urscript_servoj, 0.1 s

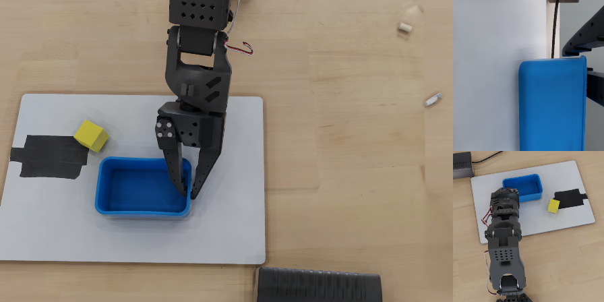R joints 9 16 34 -12 -87, 295 -55 36, 78 -13 -62, 15 99 -2, 3. Camera 390 -1 446, -31 0 -95, 1 100 0
servoj([0.1549, 0.2804, 0.5924, -0.2061, -1.5219])
rq_move(249)

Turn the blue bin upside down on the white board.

servoj([0.1580, 0.1989, 0.6016, -0.1316, -1.3562])
rq_move(255)
